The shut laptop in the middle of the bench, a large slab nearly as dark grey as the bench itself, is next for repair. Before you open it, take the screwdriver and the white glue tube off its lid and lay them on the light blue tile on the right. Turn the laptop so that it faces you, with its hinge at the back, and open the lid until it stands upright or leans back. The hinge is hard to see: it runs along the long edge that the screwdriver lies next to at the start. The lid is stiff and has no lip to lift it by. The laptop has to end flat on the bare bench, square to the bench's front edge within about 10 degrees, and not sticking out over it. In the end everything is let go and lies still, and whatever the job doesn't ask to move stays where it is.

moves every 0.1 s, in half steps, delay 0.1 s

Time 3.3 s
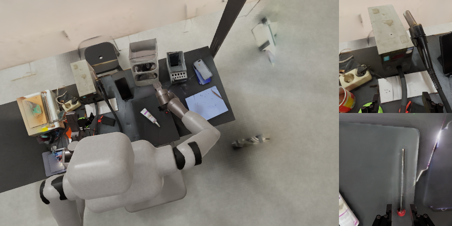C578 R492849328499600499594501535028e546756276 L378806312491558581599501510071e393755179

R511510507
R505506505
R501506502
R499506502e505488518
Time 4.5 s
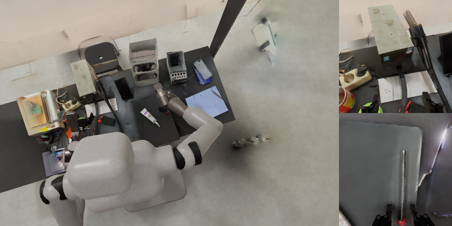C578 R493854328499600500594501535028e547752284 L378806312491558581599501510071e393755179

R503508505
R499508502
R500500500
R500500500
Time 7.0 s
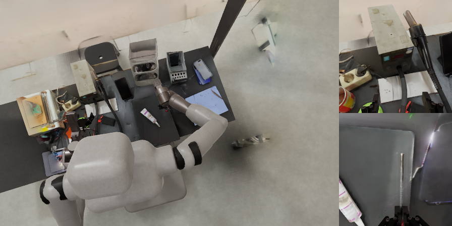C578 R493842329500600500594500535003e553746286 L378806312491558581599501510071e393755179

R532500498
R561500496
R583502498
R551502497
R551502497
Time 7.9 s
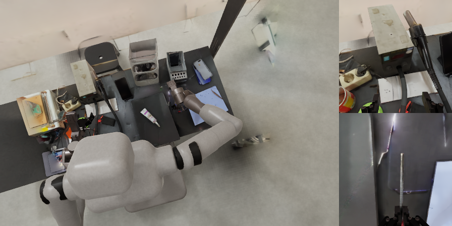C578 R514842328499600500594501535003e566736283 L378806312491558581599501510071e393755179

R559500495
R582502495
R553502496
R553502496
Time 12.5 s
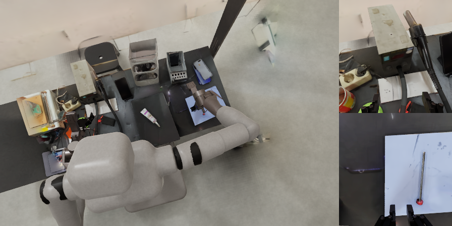C578 R541840325500600500594500535018e577721277 L378806312491558581599501510071e393755179

R449486497501494502540
R437486495500492500540
R417484494499492502534
R444490501501494502515
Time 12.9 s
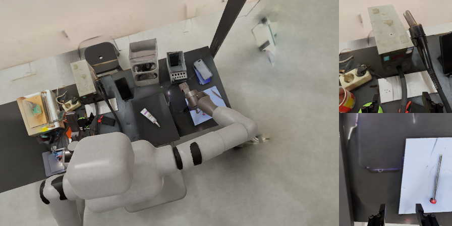C578 R530837323501600499592500538053e575724278 L378806312491558581599501510071e393755179

R446496500501492502505
R439500496502488501500
R415500492501486502500
R442500493499490502500
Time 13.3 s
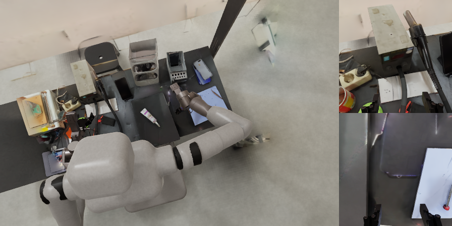C578 R519836323501600500590499544063e572729280 L378806312491558581599501510071e393755179

R441500495499490502500
R435502495500488500500
R418504490499484502500
R443502495499490502500
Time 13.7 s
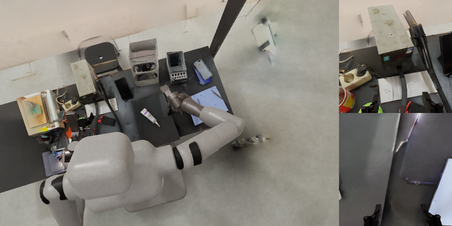C578 R507837321501600500586500552063e566735283 L378806312491558581599501510071e393755179

R445502497501490502500
R437502495502488501500e465516530
R420502491499484502500e455518537
R446500500500488500500
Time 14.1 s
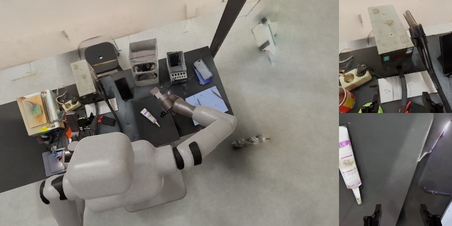C578 R495837319500600500581500559063e560740286 L378806312491558581599501510071e393755179

R446500500502490501500
R437502495500488500500
R424502490499486502500e449512534
R445502496502490501500e461500535
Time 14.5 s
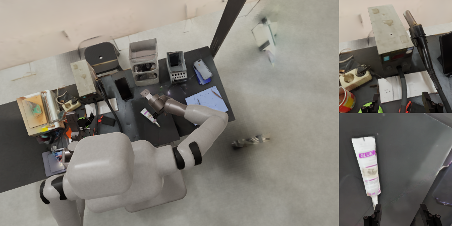C578 R483838318500600500576500565063e552743291 L378806312491558581599501510071e393755179

R456500501502492501500
R460500502500492500500
R461500498500492500500
R468502497500494500500e472492526
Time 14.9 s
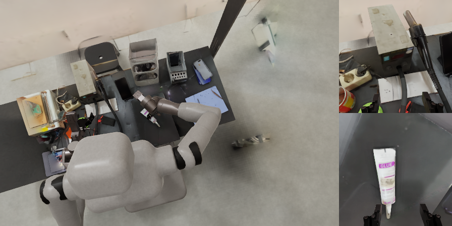C578 R474838317500600500572500570063e545744295 L378806312491558581599501510071e393755179

R474502497e478486529
R480498505502496501500
R482498504
R485500502500496500500
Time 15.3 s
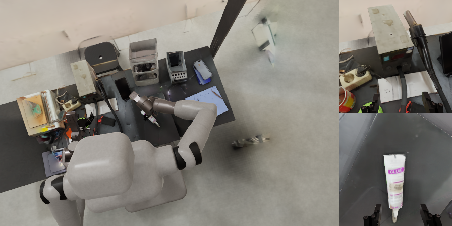C578 R469838316499600500570501572063e541743299 L378806312491558581599501510071e393755179

R487500501e485488519
R487500503e485484523
R486500505502496501500
R489500503
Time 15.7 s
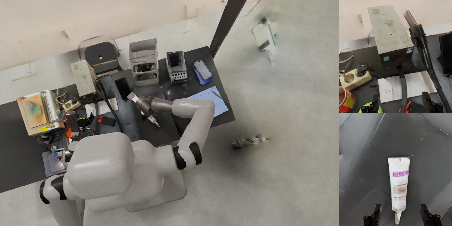C578 R467838316500600500568501573063e539741302 L378806312491558581599501510071e393755179

R496500501
hold
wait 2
R499524504
R499542504
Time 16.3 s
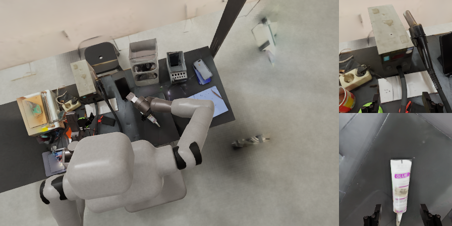C578 R466839317499600500568500574063e538741302 L378806312491558581599501510071e393755179

R502546499
R501538496
R501530498
R501526496e486500507
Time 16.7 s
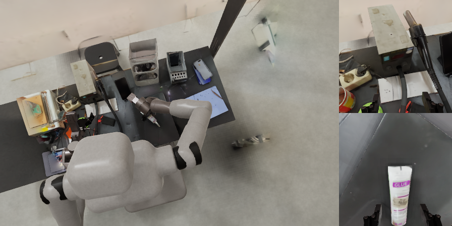C578 R466846317499600500568500574063e535743302 L378806312491558581599501510071e393755179

R501522496e487496509
R500516500
R498512501
R499512502
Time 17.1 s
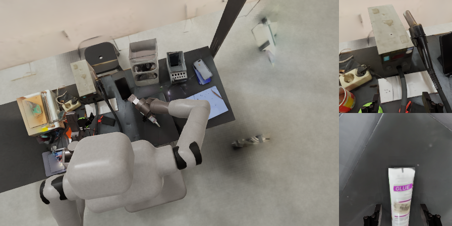C578 R466851317499600500568500574063e533743302 L378806312491558581599501510071e393755179

R500512500
R501514498
R499510496
R499506496
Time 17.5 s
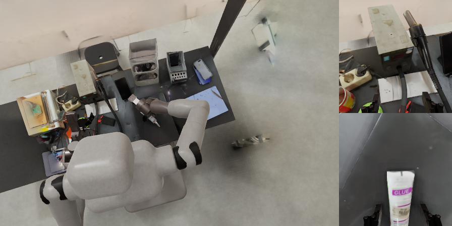C578 R466852317499600500568500574063e532744302 L378806312491558581599501510071e393755179

R499502498
hold
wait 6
R500500500500502500460
R500500500500502500460
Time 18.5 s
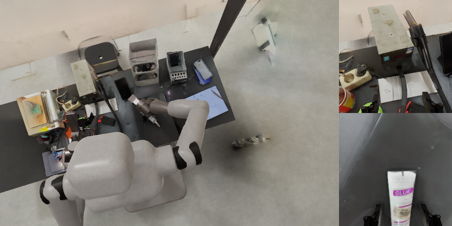C578 R466853317499600500568500574057e532744302 L378806312491558581599501510071e393755179

R500500500500500500469
R500500500500500500486
R499500502500500500486
R499500502500500500486
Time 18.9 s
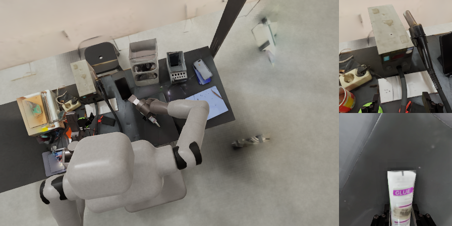C578 R466853317499600500568500573035e532744302 L378806312491558581599501510071e393755179

R500484500
R500468500
R499436504
R498412506
R496440507
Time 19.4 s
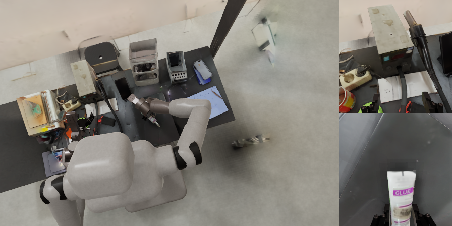C578 R467845316500600499568500573035e535742303 L378806312491558581599501510071e393755179

R497478505
hold
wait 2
R531500508501504498490
R560500516501508498490
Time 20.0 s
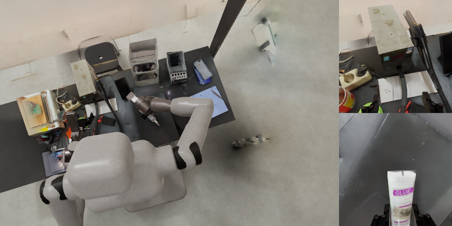C578 R467840317499600500568500573035e538740303 L378806312491558581599501510071e393755179

R575500520500510500490
R546498513
R546500514500506500490
R556500515500508500490
